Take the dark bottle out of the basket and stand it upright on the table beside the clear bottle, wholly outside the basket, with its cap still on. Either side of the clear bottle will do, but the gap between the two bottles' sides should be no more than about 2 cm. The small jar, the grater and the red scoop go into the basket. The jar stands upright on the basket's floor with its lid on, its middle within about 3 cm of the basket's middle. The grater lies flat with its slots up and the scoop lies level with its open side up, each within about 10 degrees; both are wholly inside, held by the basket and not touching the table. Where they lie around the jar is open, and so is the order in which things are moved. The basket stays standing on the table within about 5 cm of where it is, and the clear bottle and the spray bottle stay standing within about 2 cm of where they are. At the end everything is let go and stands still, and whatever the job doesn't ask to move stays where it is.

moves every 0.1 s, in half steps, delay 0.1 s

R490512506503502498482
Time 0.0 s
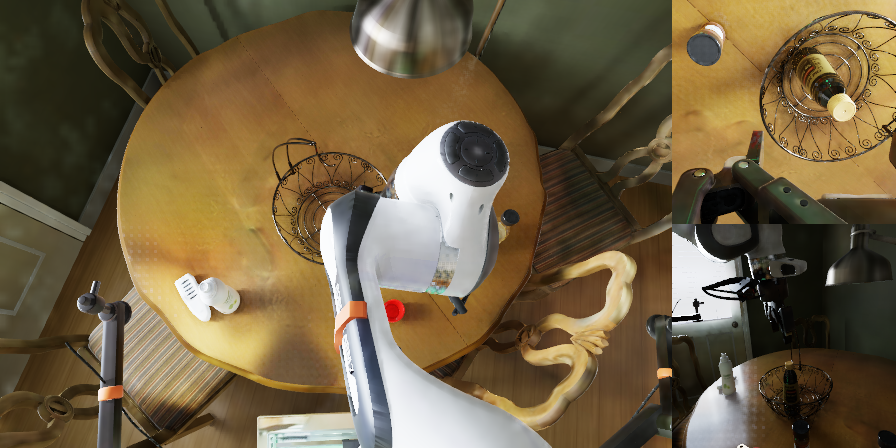C571 R522670312489598518402486513088e524580182

R481526512505502497482
R462548521514508489485
R448566530521514485495
R437580532529518478500
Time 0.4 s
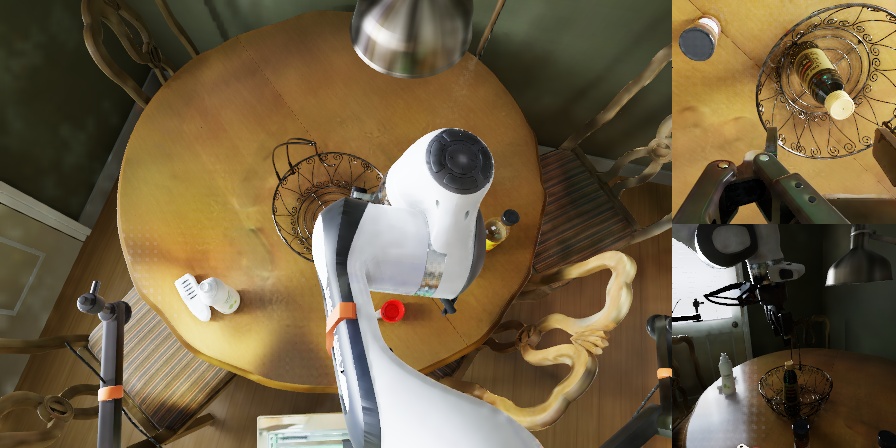C571 R519673314491597522402487514069e523580183

R434588534533520473500
R445582529532520476500
R456574527527520479500
R477558524519514486500
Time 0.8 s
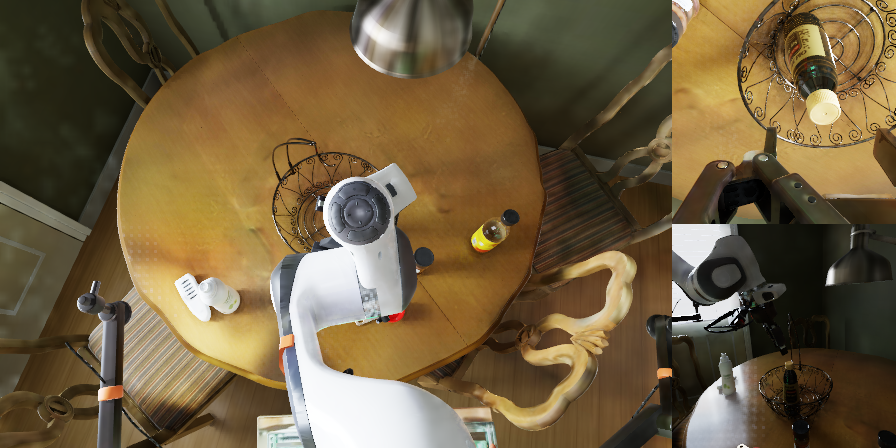C571 R509684319504593535402496521070e519579187

R491544524514510492500
R503524520510506496500
R507510515506504499500
R506502510
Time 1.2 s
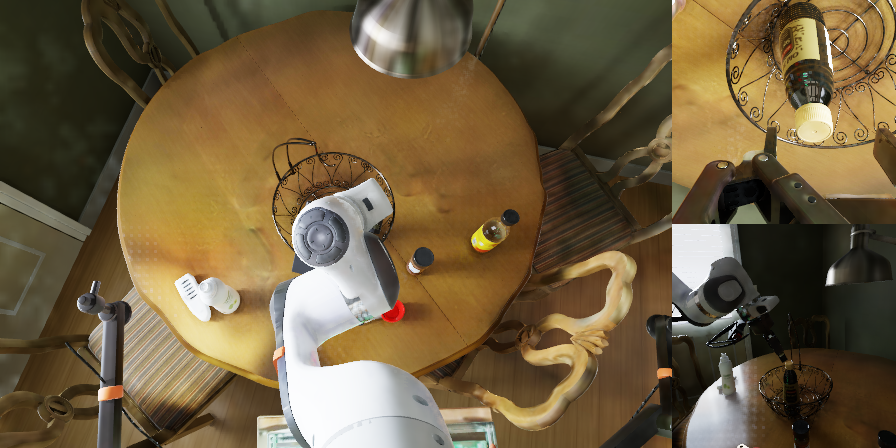C571 R505692322512590542403500526070e514579193

R504496507
R503496505
R503496505
R503496505
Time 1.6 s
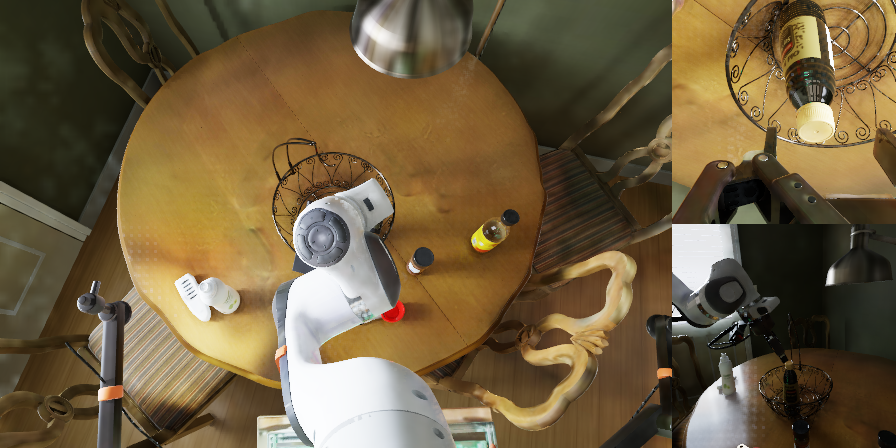C571 R505692322512590543404500526070e514579194

R504498502
hold
hold
hold
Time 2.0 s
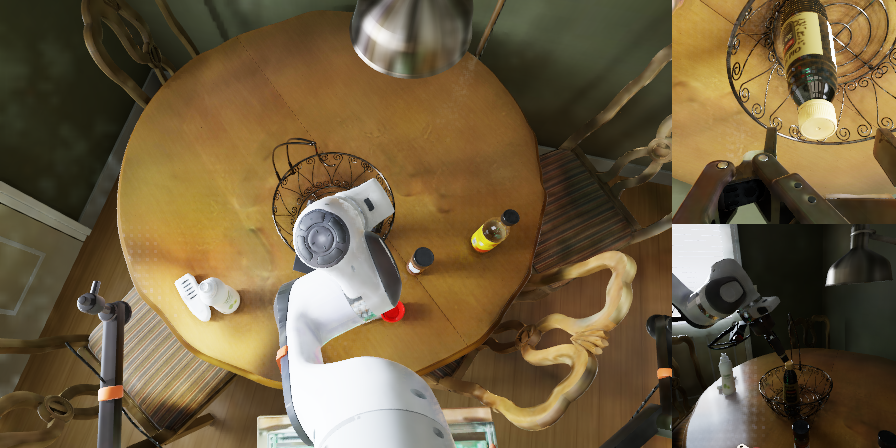C571 R506692323512589543404500527070e514579194

hold
R503514508
R505532516
R506550525
R505564530
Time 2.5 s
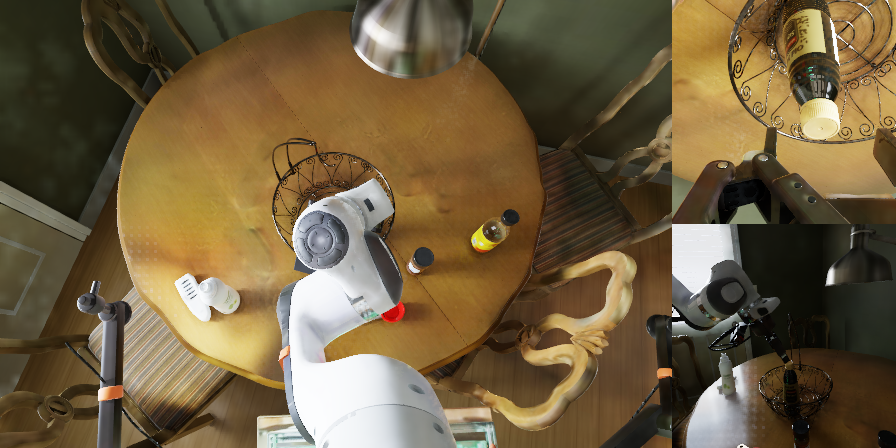C571 R506693323513589544404501527070e514580195

R503558531
R500548531
R497528525
R495514519
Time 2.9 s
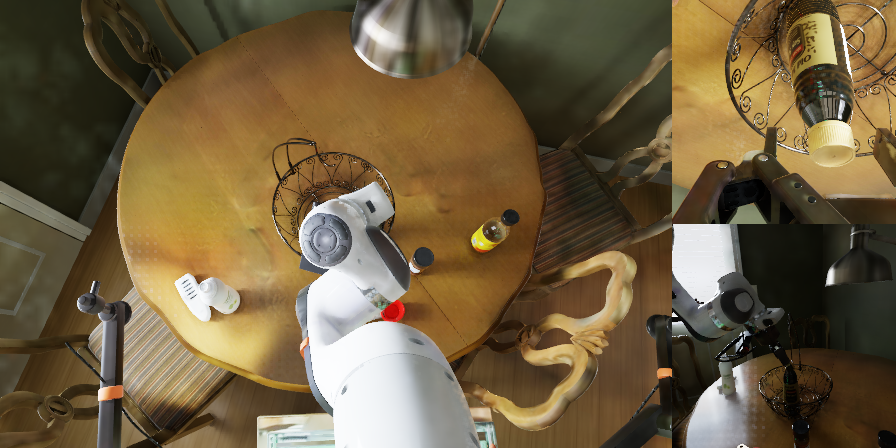C571 R508701326513589544404501527070e516580204

R494504513
R494500509
R497500507
R499500506
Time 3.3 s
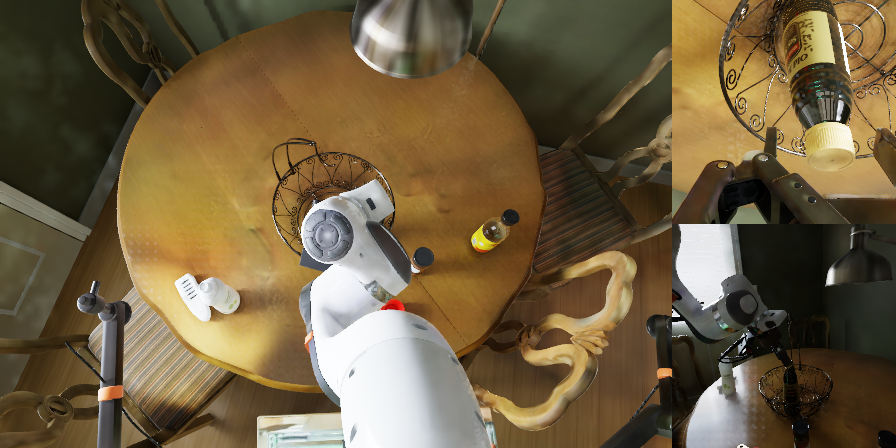C571 R508702327513589544404501527070e517580207

R500502504
R499502503
hold
hold
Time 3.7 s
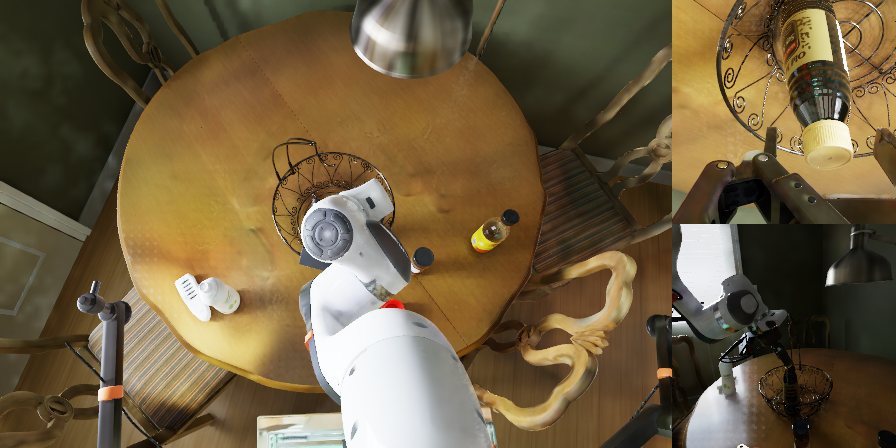C571 R507702328512589544404500527070e517580208

hold
hold
hold
R502502499499502498460
R503502501499502498460
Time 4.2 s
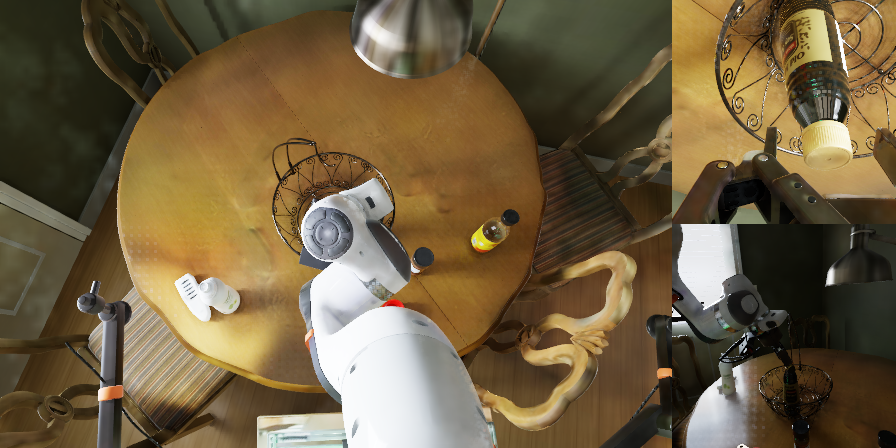C571 R507703328512589544404500527068e517580208

R503502501500502500460
R503502501499500498460
R500502500499500498460
R500502500498500501460
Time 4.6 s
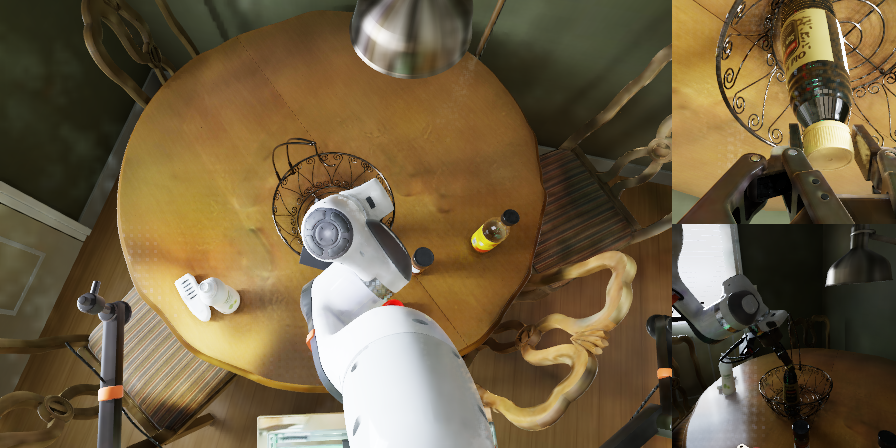C571 R507703328512589544404500527037e517580208

R500502500498500501466
R500502500498500501466
R499502498498500501466
hold
R501484497
R502468496
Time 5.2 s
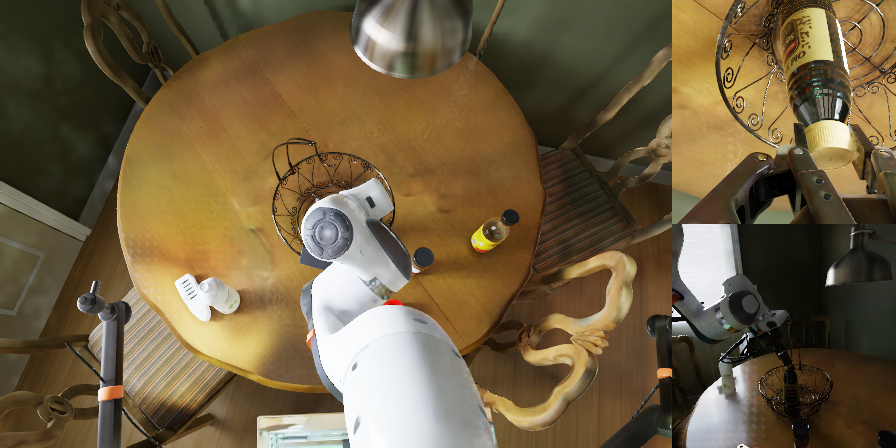C571 R507703328512589544404500527033e517580208

R503450493
R505432492503496498490
R512406493507494496490
R520384490509492495490
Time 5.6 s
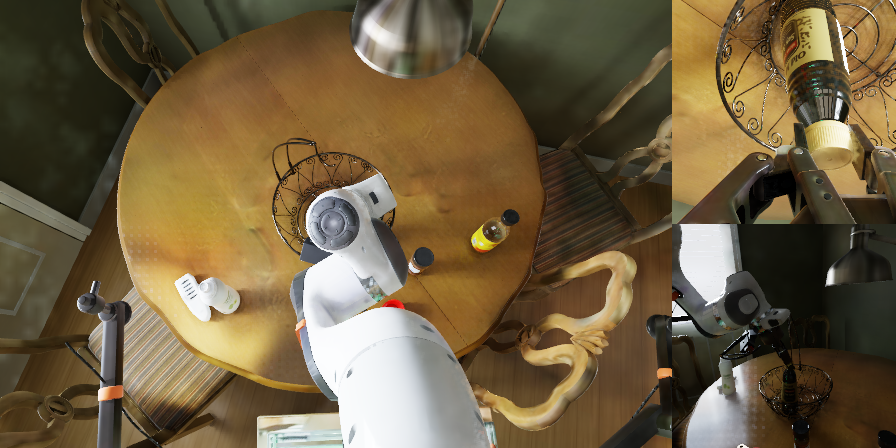C571 R507701328510591540404498527033e517580206

R530366491509492495490
R535356492510492496490
R544358499510494496490
R549364503509494499490
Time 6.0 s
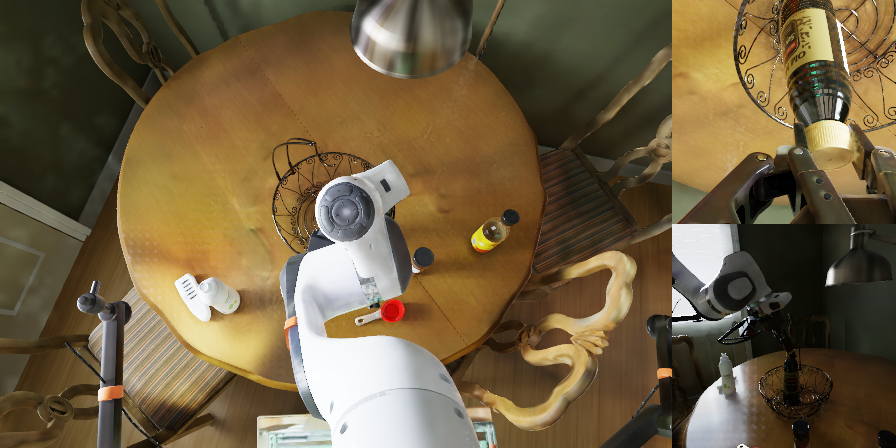C571 R511688328510590542403499525033e516579197

R562384509508496497490
R572400514506496499490
R601426522506496499490
R626444528
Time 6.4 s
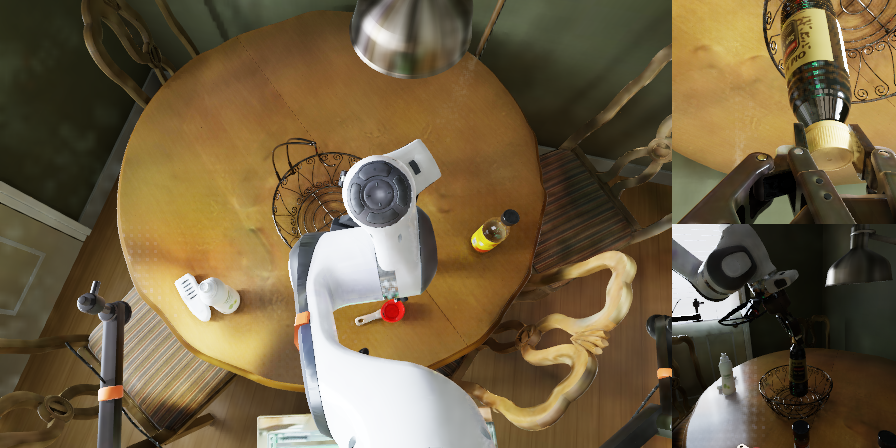C571 R521674329510590543403499525033e517579190

R643472534504498500490
R649496540
R644526547503500498490
R640546555
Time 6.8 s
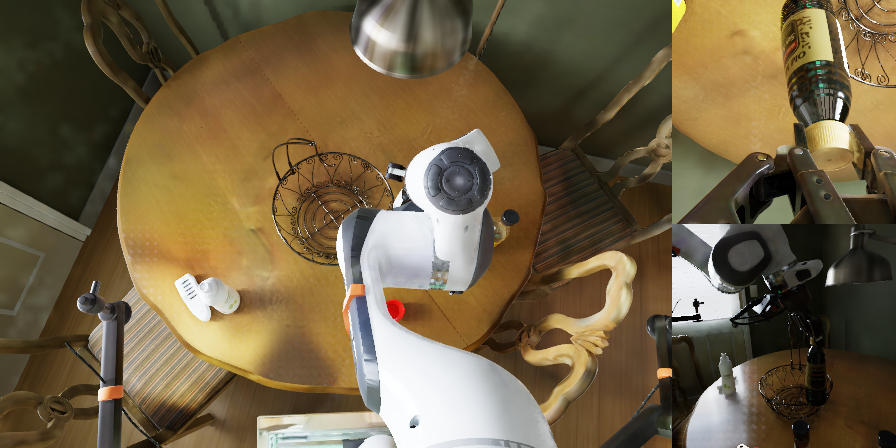C571 R539672331510590543403499525033e521579192

R636568560505500497490
R633580563505500497490
R628584562507500496490
R623584563507500496490
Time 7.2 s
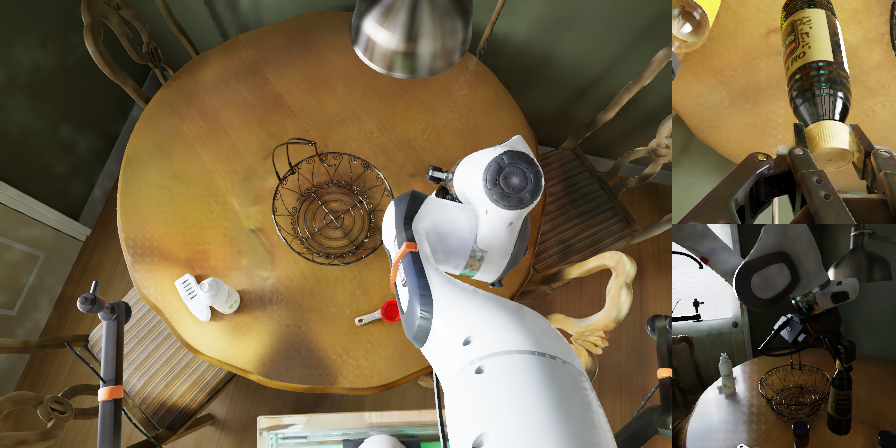C571 R562686336510591541404499527033e527580207

R610572557509498495490
R599558549509498495490
R578536534509498495490
R561516523509498495490
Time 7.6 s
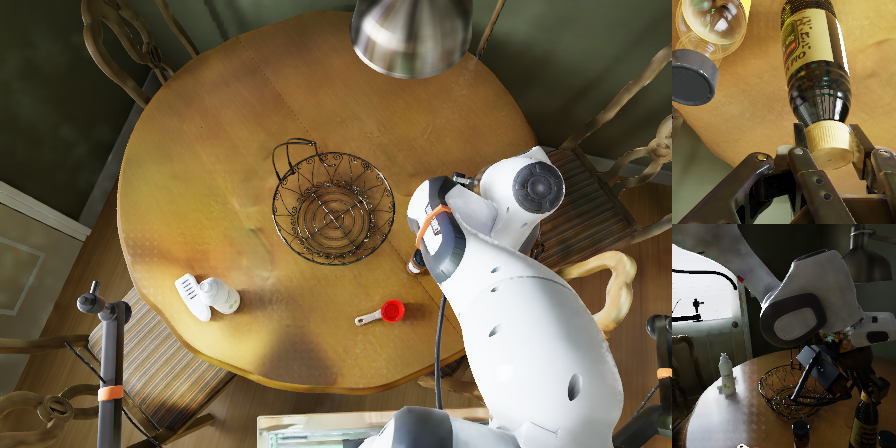C571 R575701340510591541404499527033e531584222

R539494518509498495490
R522478517509498495490
R511472514509498495490
R508472514509498495490
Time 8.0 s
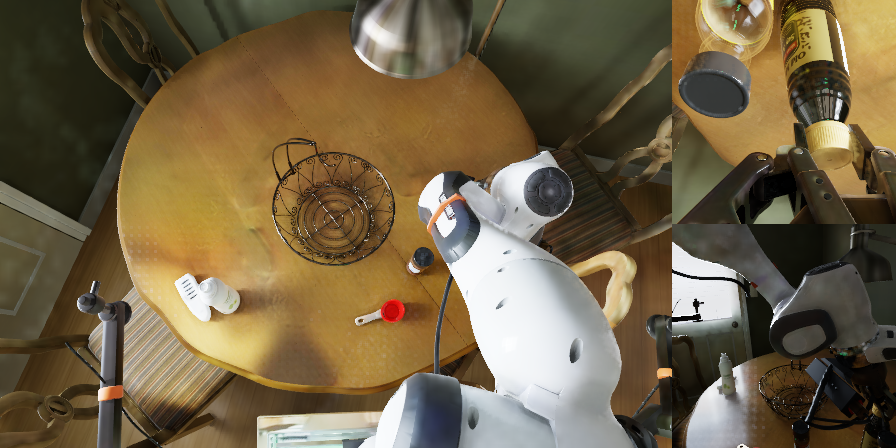C571 R582706341511591541404499528033e534587227

R507472512509498495490
R510472513509498495490
R508474509507500496490
R506480506
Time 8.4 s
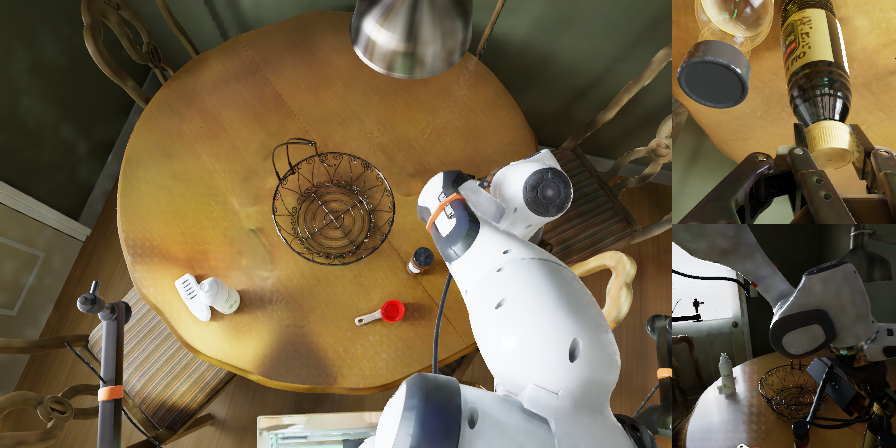C571 R583705342512590543404500527033e534587227

R503486501
R500490496
R499494494
R497496495
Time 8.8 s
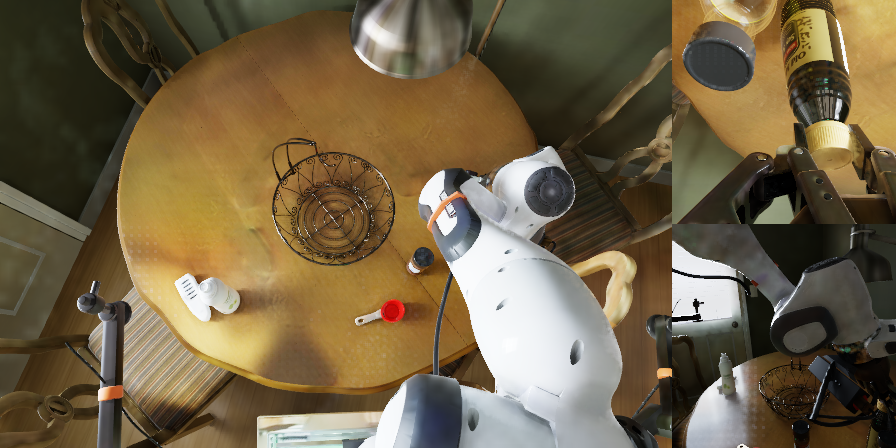C571 R583703344513589544404500527033e534587227

R496500493
R496502493
R496504493
R496502493
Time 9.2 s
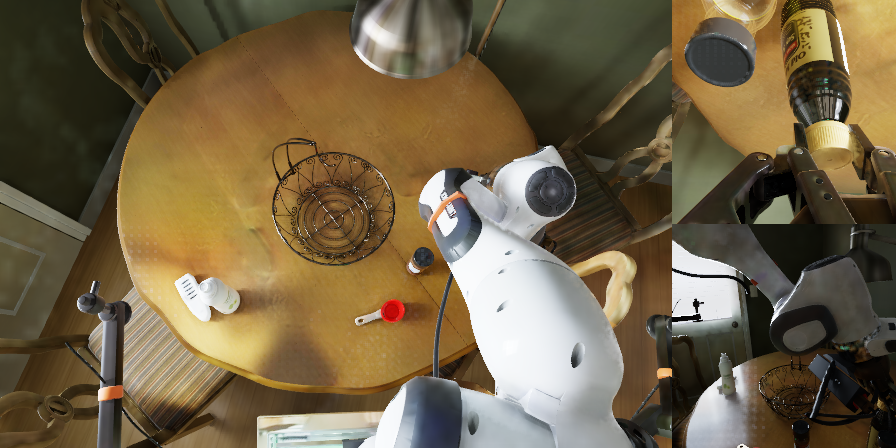C571 R583702344513589544404500527033e534587227

R497502495
hold
hold
hold
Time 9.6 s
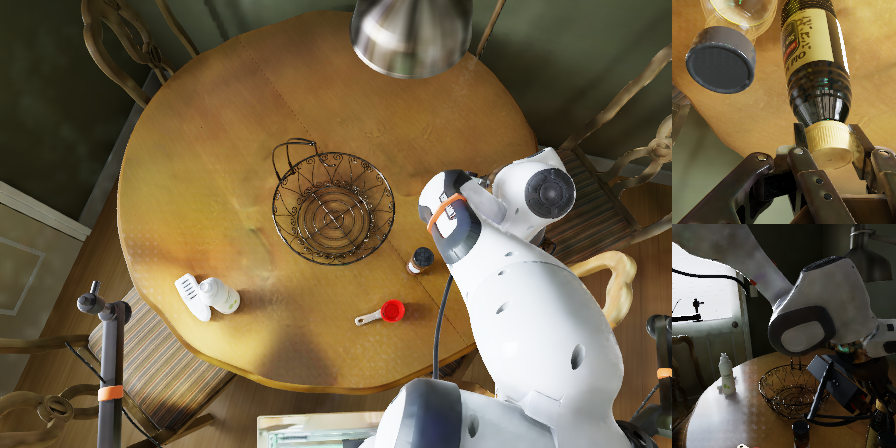C571 R583703343513589544404500527033e534586226

hold
R505508492
R509516485
R511522484
R513524487
R512518493
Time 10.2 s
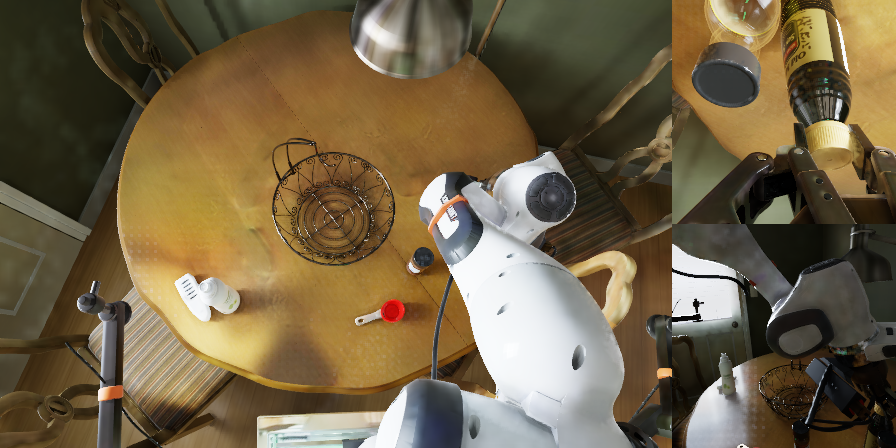C571 R583705341512589543404500527033e534586226

R510512501
R508508505
R507506507
R507506507
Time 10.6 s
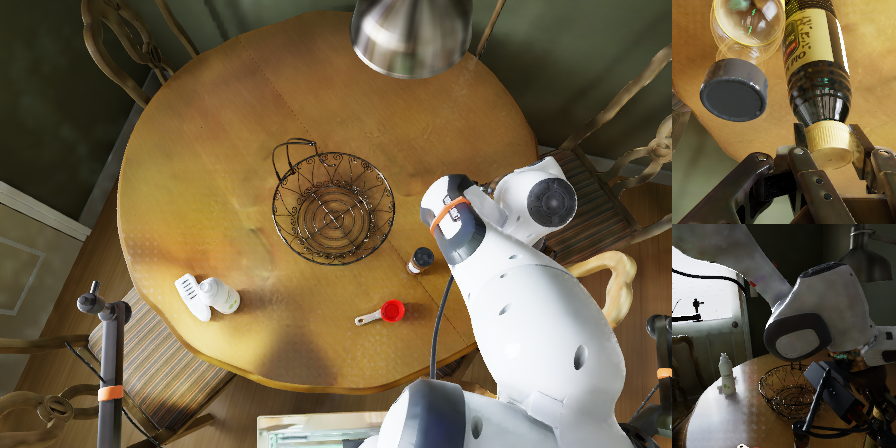C571 R584706339512590543404500527033e534586226

R509506506
R509506506
R508508505
R506506506
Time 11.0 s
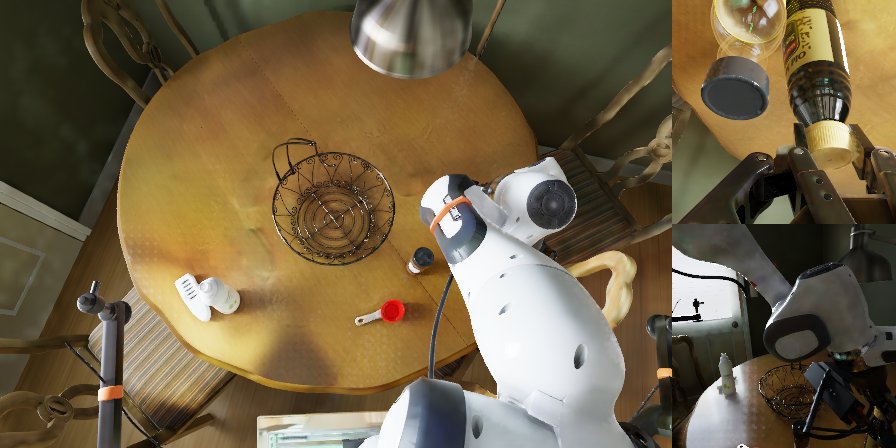C571 R584706340512589544404500527033e534586226

R501504506
R501502506
R500502504
R500500504500500500539
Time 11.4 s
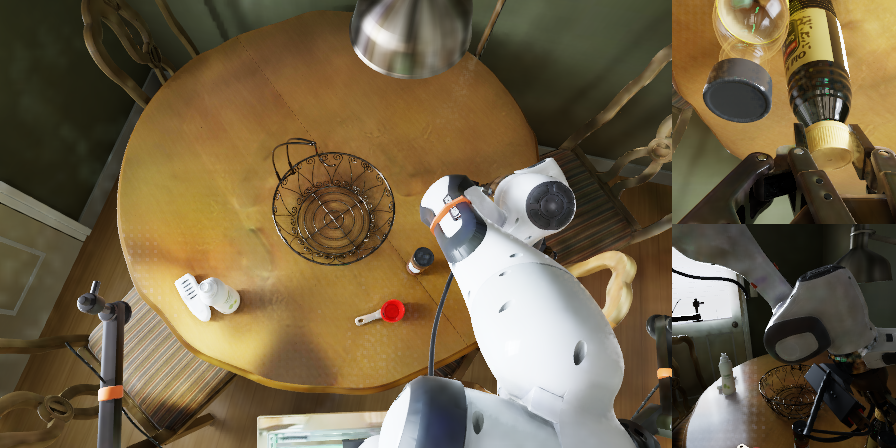C571 R585706340513589544404500527033e535587227

R500500504500500500539
R498494501500500500539
R496496493498498501531
R489482479497498502522
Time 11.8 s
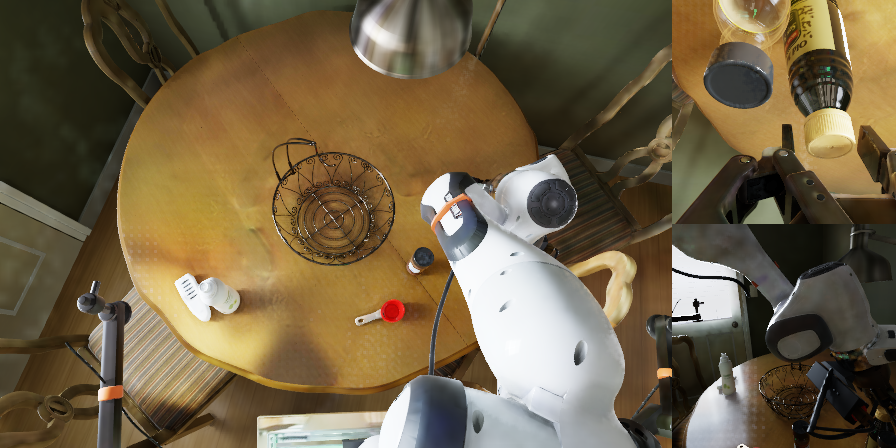C571 R585704341513588545404501527054e534587227

R481466465494498501514
R461444451490496504505
R441432435486494504500
R409444418481494507500
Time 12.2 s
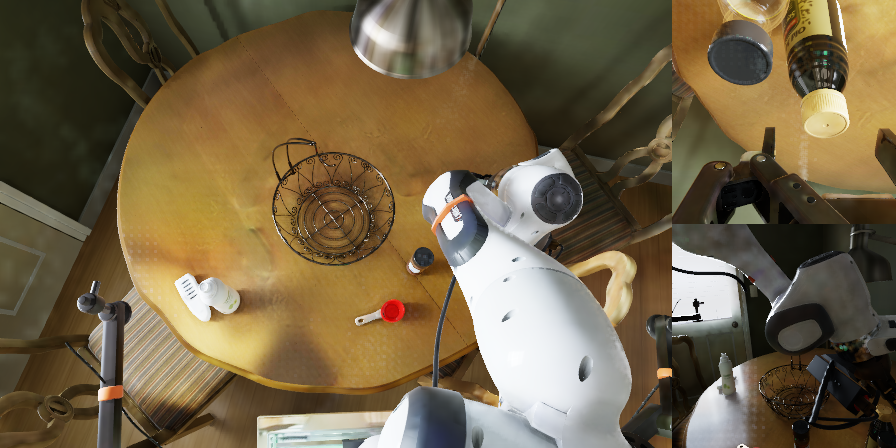C571 R584699341513588545403501525072e533585223

R384460407478494506500
R359492397475492509500
R343516390475492509500
R336534390475490509500
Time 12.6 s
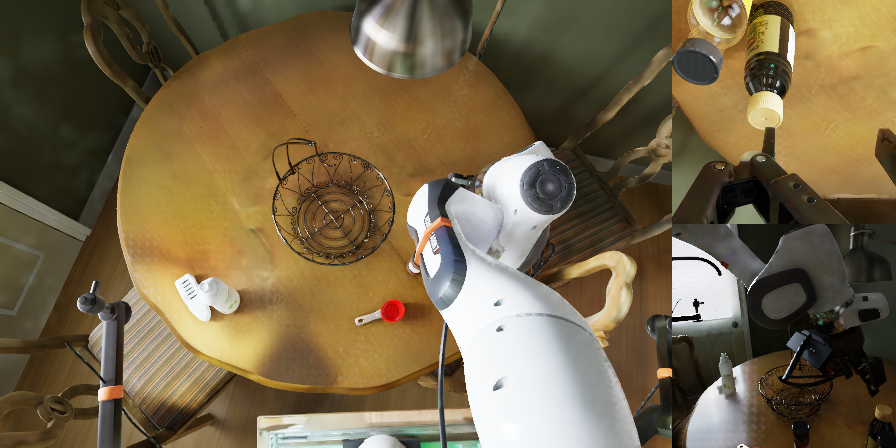C571 R569692335508592539402500519072e528581212

R334544391474490507500
R338546393473490505500
R342546396473492505500
R346546400472492503500
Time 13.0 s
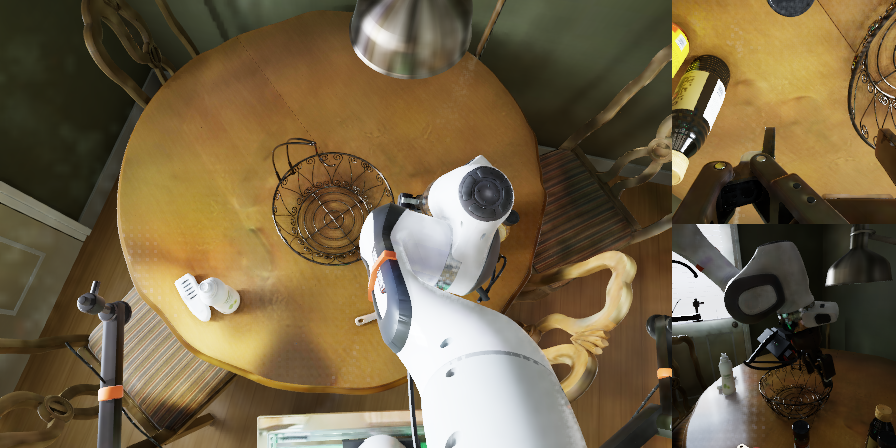C571 R543697325501595530401497512072e524580204

R350546402472492503500
R352546406471492502500
R353546407471492502500
R355546411471492502500
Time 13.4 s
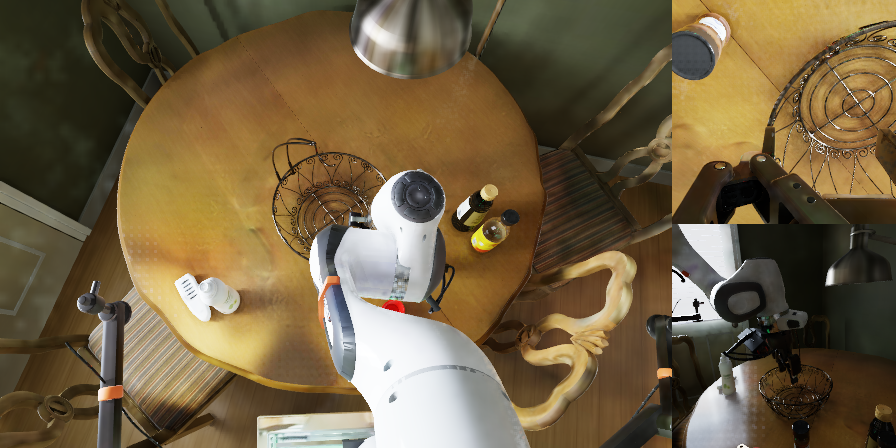C571 R519703315496598518400495505072e521579201

R355548413471492502500
R351550423469492503500
R350554433466492502500
R346552449462492503500
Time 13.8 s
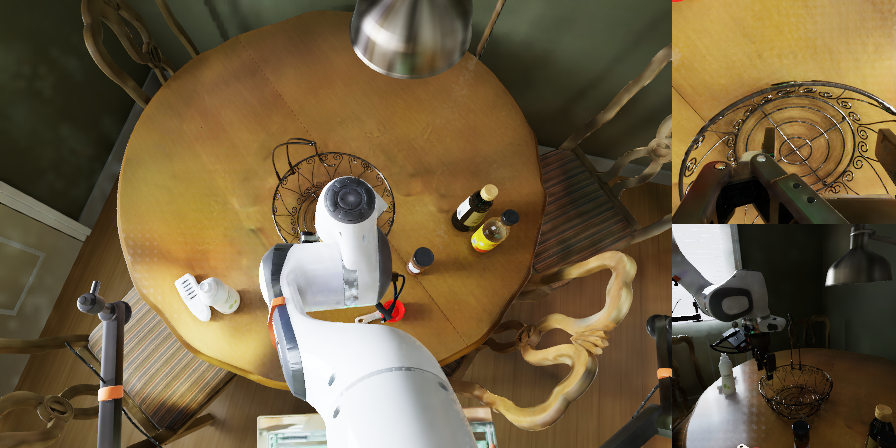C571 R495708305494600506400494497072e518580203

R344552465459490502500
R344556484456490501500
R347560496453490501500
R352568507451490500500
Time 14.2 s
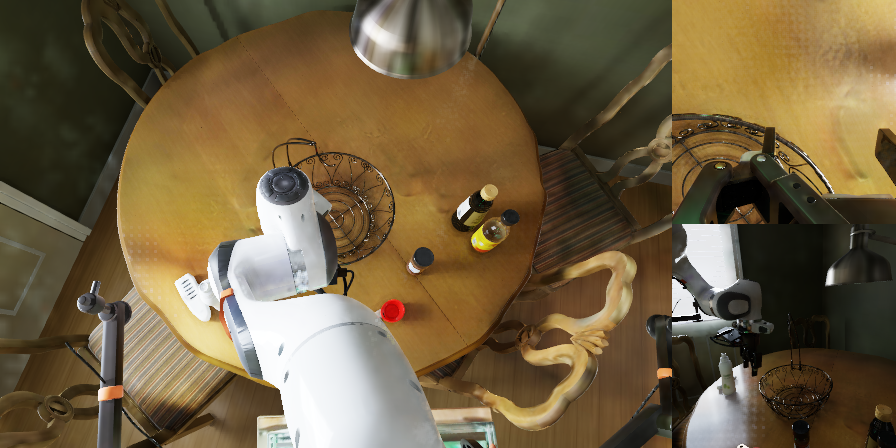C571 R471713299492599489401491489072e514583215

R355574517451490497500
R360584521449488494500
R361592522450486491500
R362600517452484487500
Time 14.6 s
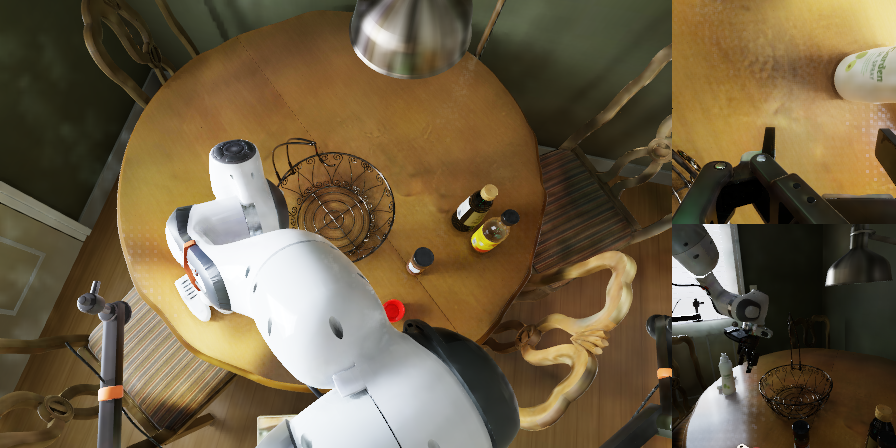C571 R447720300490594468403484484072e508593236

R361604511455484483500
R363598500460482480500
R368588492466480476500
R387574485475480475500
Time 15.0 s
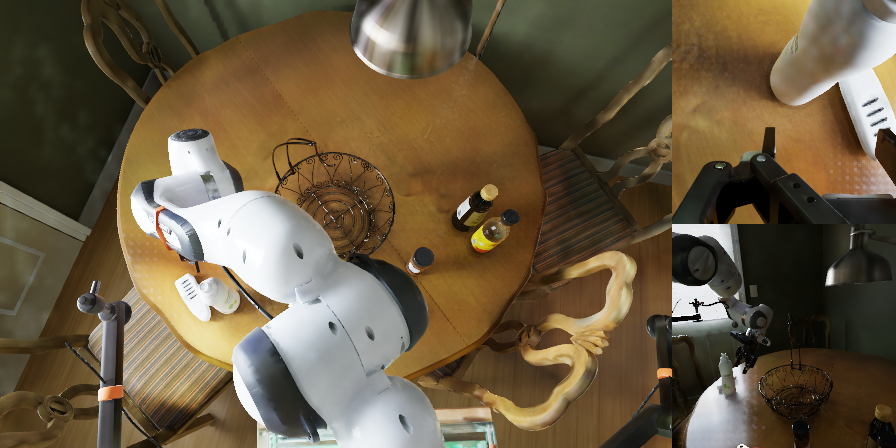C571 R425731300495585448405480477072e497614255

R406564481484482474500
R441554480490488476500
R468548482495492477500
R497536492499498479500
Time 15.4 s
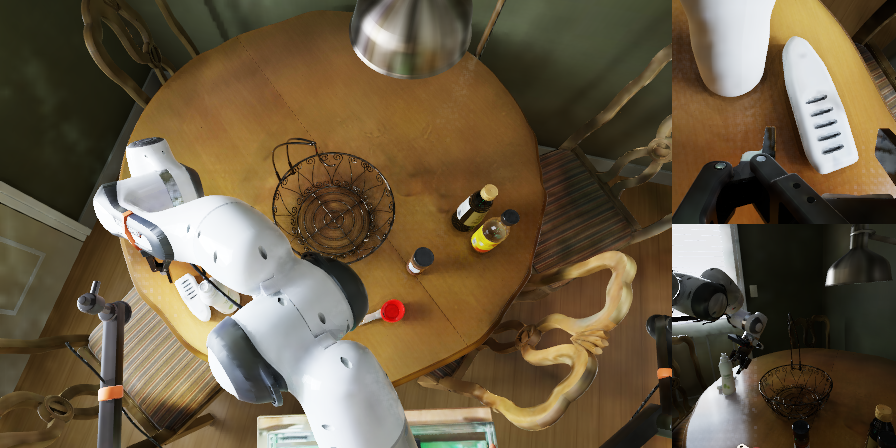C571 R408738295504580440407481469072e484633260

R513524499500500481500
R524516501502500480500
R526512500502500480500
R526514496503500482500
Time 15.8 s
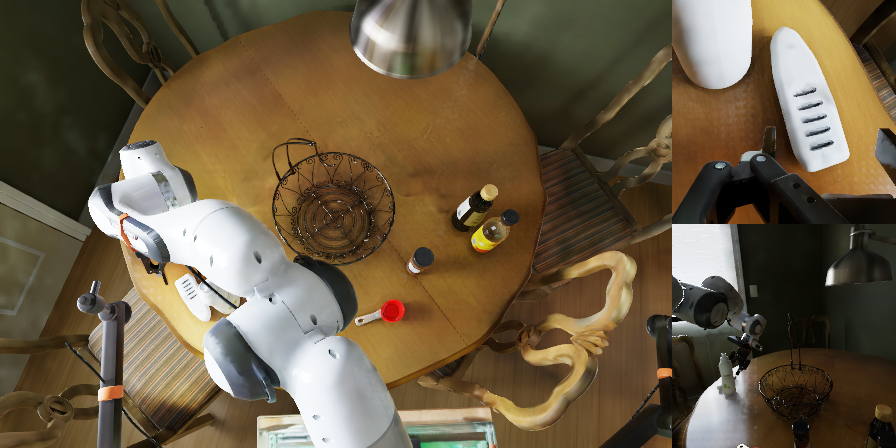C571 R405740295505579439407481469072e482639261

R526516493503500482500
R519516493502500485500
R513510494503500489500
R508506497500500493500
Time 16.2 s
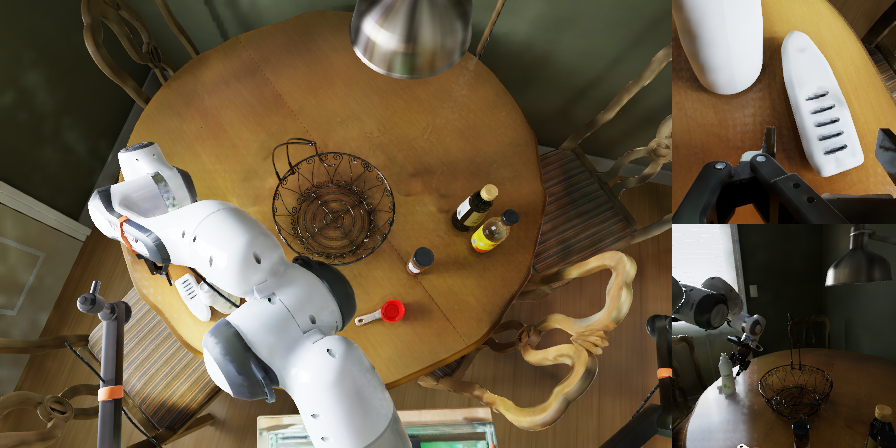C571 R408741295509579439406486469072e481639261

R506500501
R502498503
R500498504
hold
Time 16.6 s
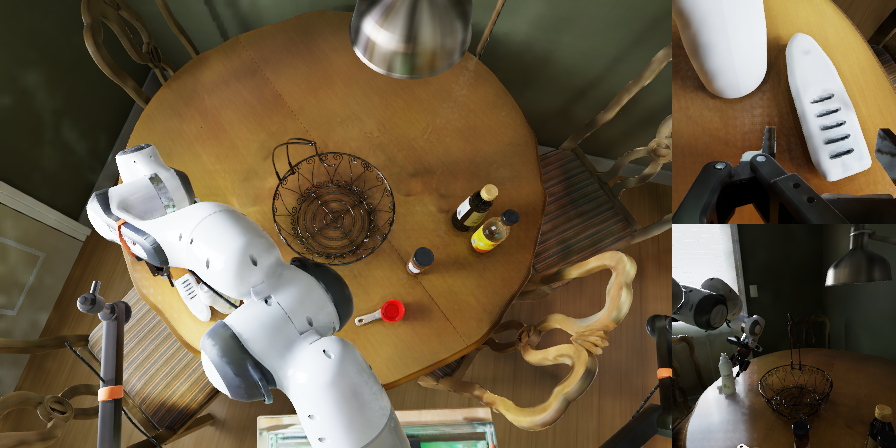C571 R409742295512579440406490468072e480640260

hold
hold
hold
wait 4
R494504490501488502513
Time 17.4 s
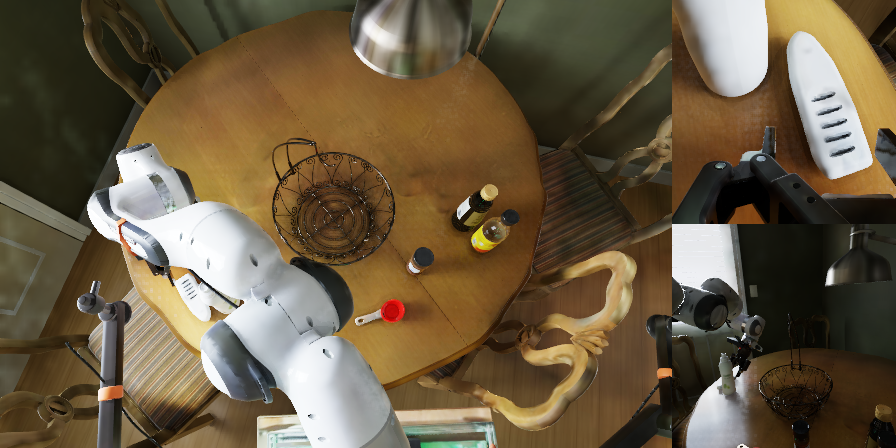C571 R409742295512579440406490469072e480640260

R488510481501476502513
R488522472501468502510
R490534469501466502500
R499540472501474502500
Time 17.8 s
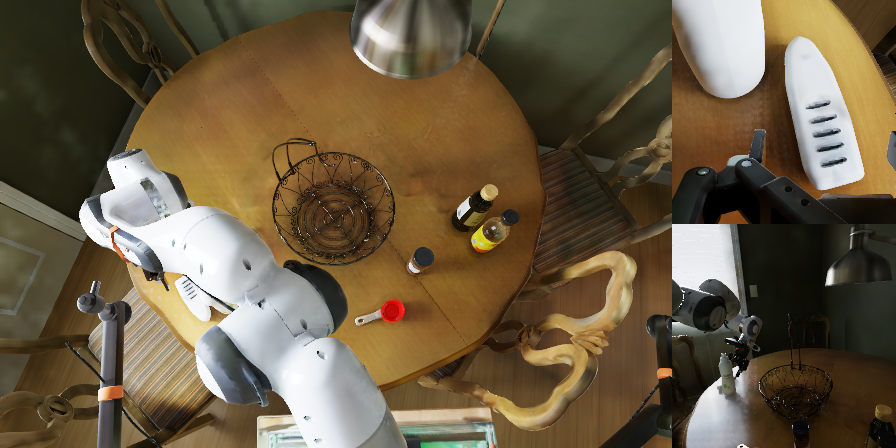C571 R408743293516579440408489462085e478641259

R510542478500482500500
R516534488501490502500
R518528496501494502500
R514520500502494503500
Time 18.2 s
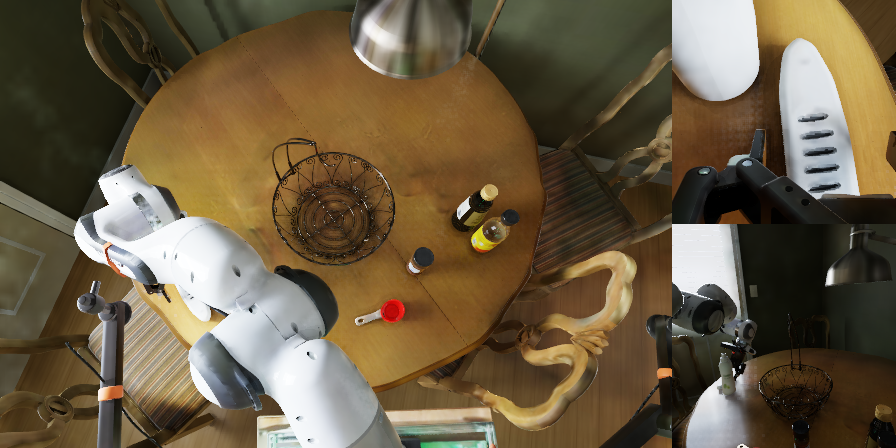C571 R407749287522578442412490453084e475644258

R511512503502496503500
R509508504503496505500
R508506505503496505500
R508506505502496503500
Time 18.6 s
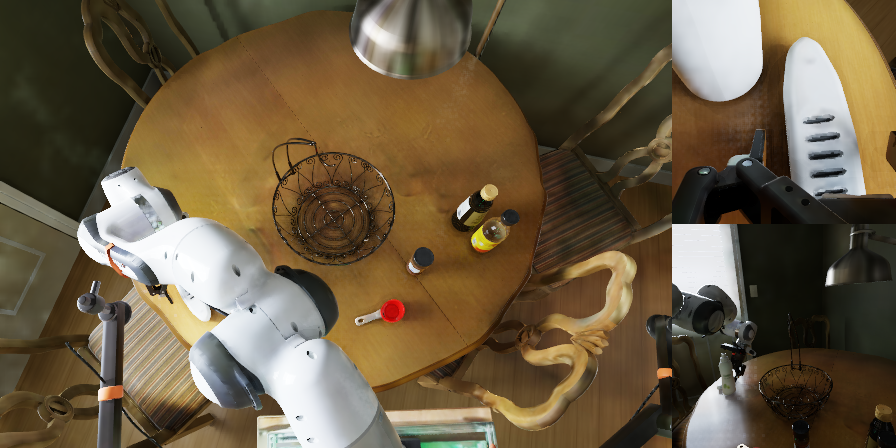C571 R408750287523578441413490452084e475644258

R509506504
R508504502
R507500500
R504496500
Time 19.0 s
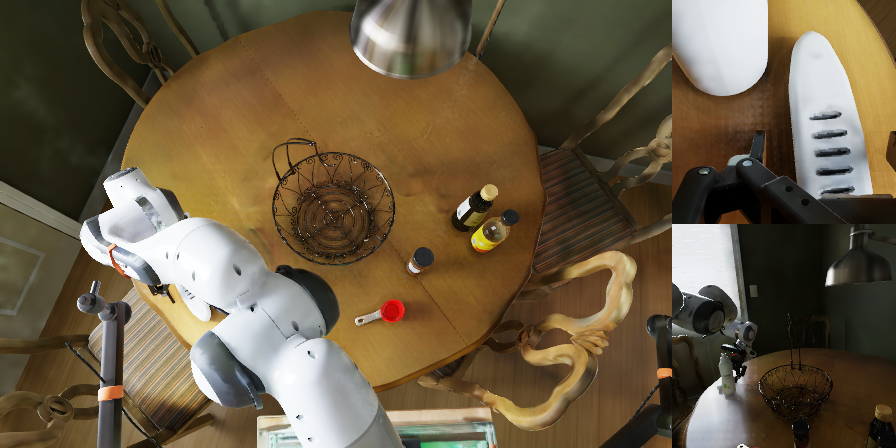C571 R408751288522578442413489451084e476644258

R502492499
R501490497
R499492498
R499496498
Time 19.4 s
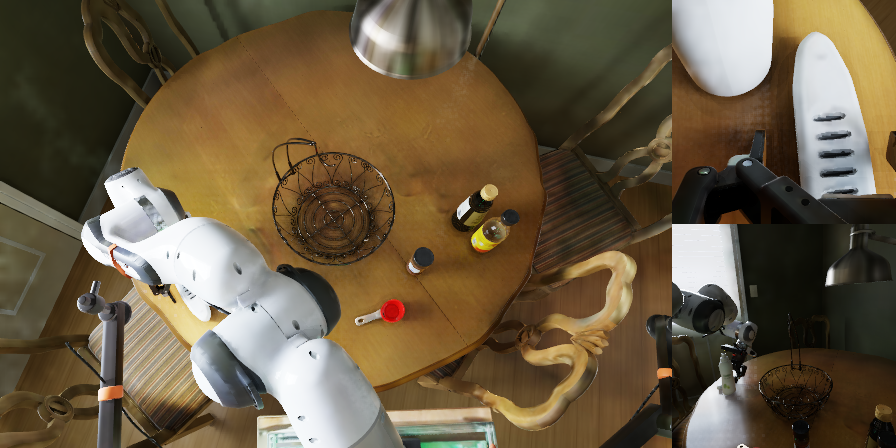C571 R409751288523579443414489451084e476643258

hold
hold
hold
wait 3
R497504499500502500460
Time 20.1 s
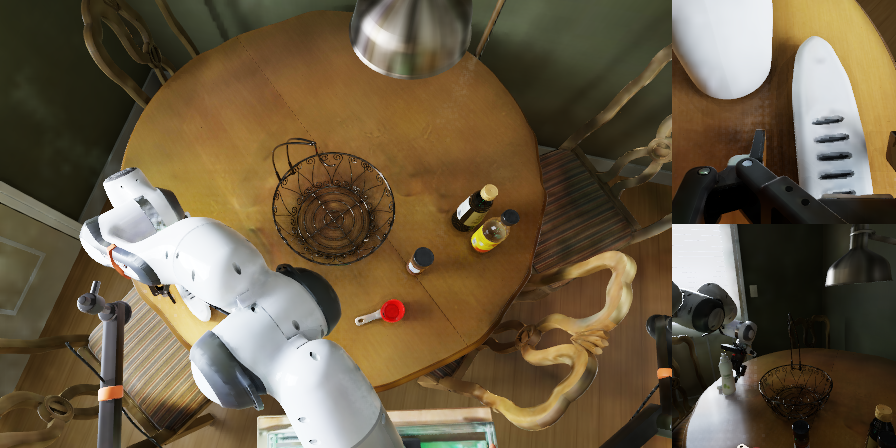C571 R409750287523579443414489451084e476643258

R499504498500502500460
R499504498500502500460
R499504498500502500460
R499502498500502500460
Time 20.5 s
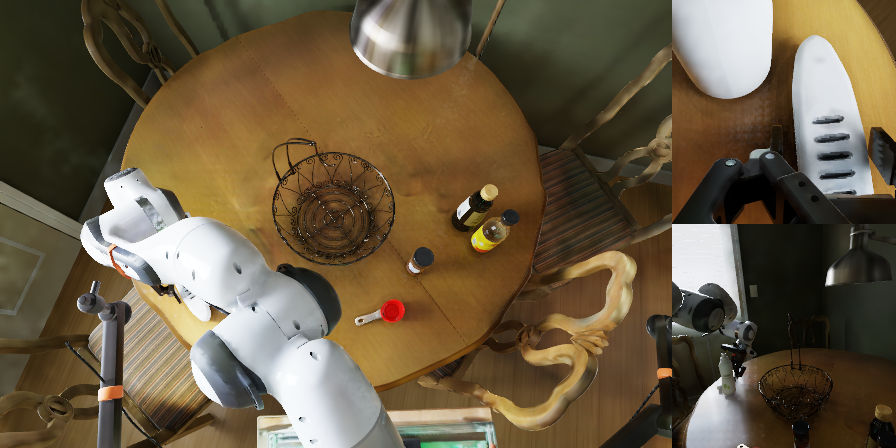C571 R409751287522579443414489451059e476643258

R499502498502500499460
R499502498502500499460
R499502498502500499460
R495490508501504502490
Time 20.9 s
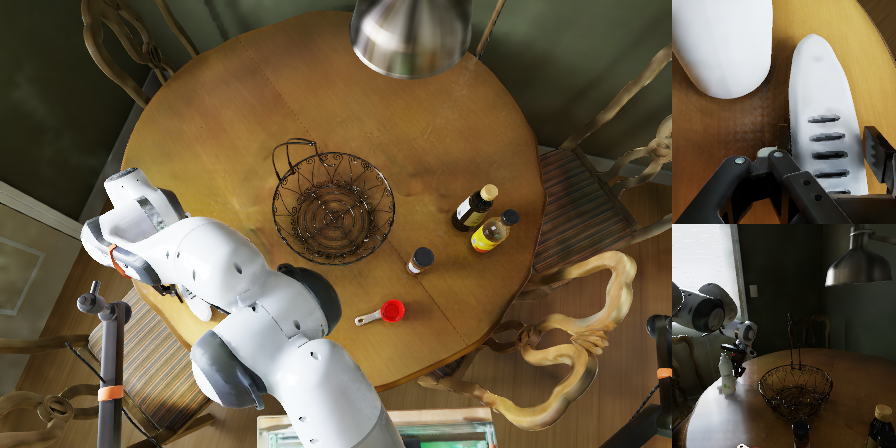C571 R409751287522579443414489451055e476643258

R491480515499508503490
R481476542500514507490
R475470567500520512490
R481460591501520516490
R489456603502518518490
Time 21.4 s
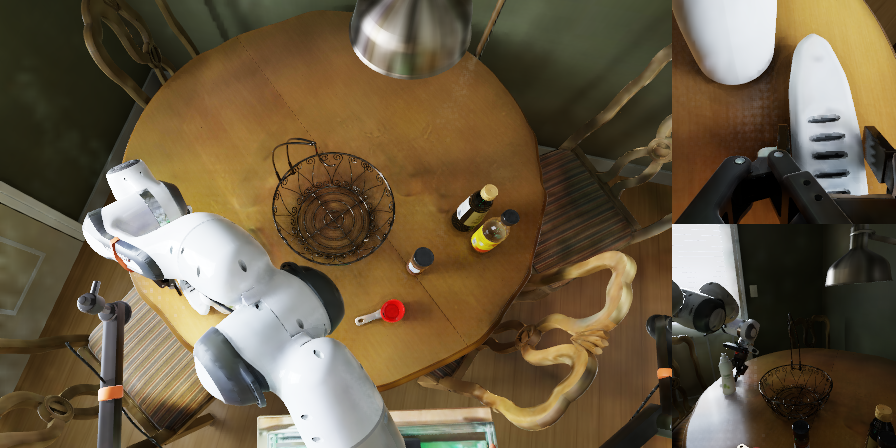C571 R408748293518581444412488455055e478643259

R515446604504510518490
R535436598506500517490
R562428577508490516490
R582418560510484513490
